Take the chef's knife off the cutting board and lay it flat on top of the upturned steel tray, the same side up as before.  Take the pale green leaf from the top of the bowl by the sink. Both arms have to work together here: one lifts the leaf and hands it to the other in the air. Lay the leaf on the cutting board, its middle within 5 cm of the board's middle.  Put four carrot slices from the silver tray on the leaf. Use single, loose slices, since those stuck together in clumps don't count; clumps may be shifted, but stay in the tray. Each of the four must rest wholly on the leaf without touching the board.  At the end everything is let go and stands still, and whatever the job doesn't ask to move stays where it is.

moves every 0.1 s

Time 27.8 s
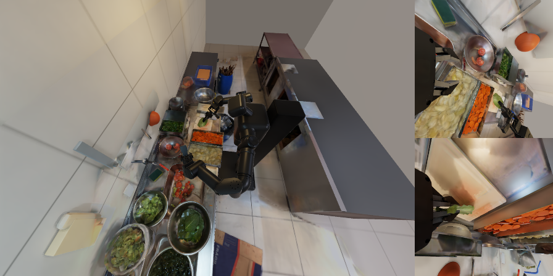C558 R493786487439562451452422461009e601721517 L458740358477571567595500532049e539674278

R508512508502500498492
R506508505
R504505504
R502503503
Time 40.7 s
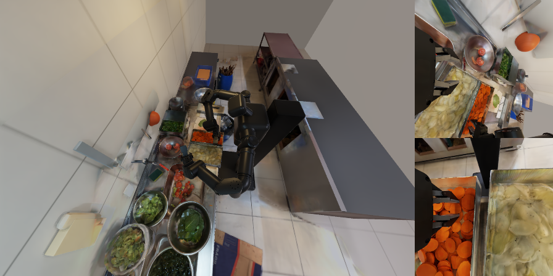C558 R531791425512599504401512510030e512688482 L458740358477571567595500532049e539674278

hold
hold
R497492504500500501506
R495485508
R488474518
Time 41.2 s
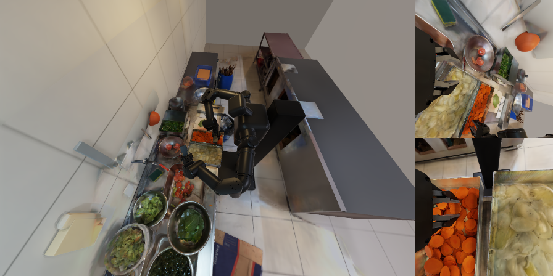C558 R530789427511599504401511511030e512687484 L458740358477571567595500532049e539674278

R483466526
R473473537500500503500
R469483544500500505500
R467492551501501504500e523476541
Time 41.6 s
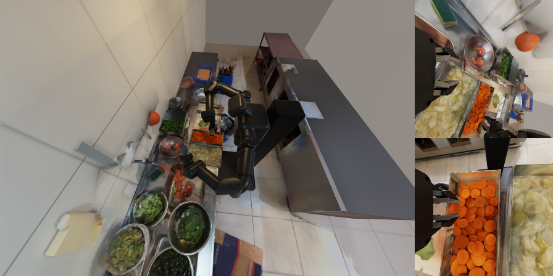C558 R520779443509600504401508510030e519676500 L458740358477571567595500532049e539674278

R466497555501501504500e526475538
R465498558501501504500
R467499558501501503500
R467501556501501504500
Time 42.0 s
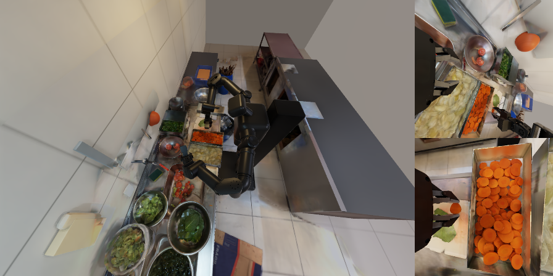C558 R505779465503600504400503509030e529669513 L458740358477571567595500532049e539674278

R468503554501501504500
R474516546
R478528540
R489530526
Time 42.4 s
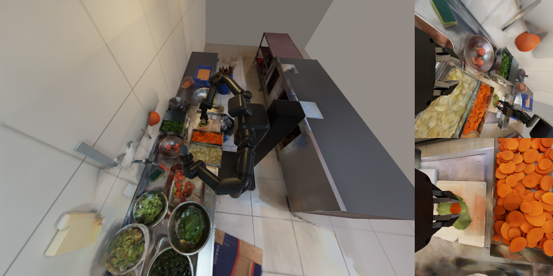C558 R495785482500600505400500510030e534668517 L458740358477571567595500532049e539674278

R497527515
R500517504
R501510501
R500504499
